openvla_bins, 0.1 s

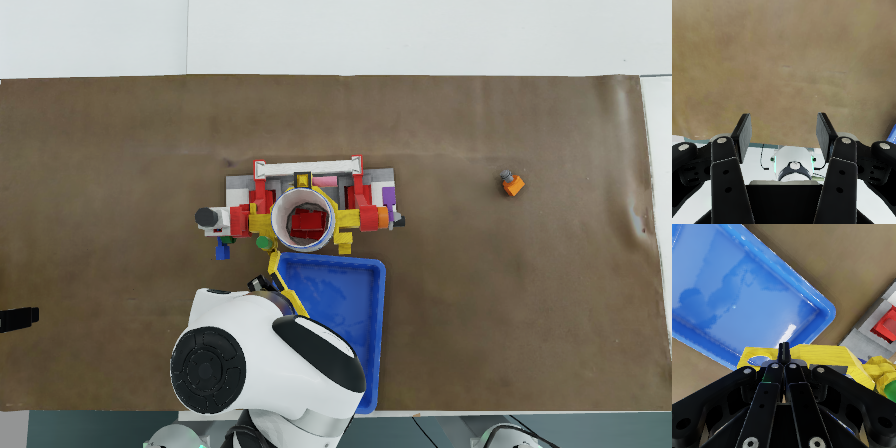R -90 143 639, 5 8 100, -56 -83 9, 0. L -480 139 539, 0 12 99, 100 -9 1, 58. Camera 858, 0 -12 -99

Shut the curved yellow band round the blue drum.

134 124 128 131 130 114 0 128 128 128 128 128 128 171
